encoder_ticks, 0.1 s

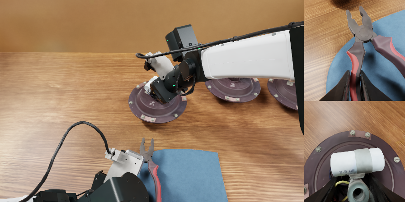R joints 25 116 78 -16 -13 -19, 442 -1 88, 42 45 -79, 75 -66 2, 39. L joints -64 76 14 8 -32 -29, 192 65 41, 70 -21 -68, -36 -93 -9, 15. Camera 1 -1 531, 67 3 -74, 3 -100 -1
2331,3366,2936,1864,1898,1827,39,1324,2910,2204,2139,1679,1717,15

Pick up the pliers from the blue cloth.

2331,3366,2936,1864,1898,1827,31,1317,2868,2251,2088,1669,1705,0
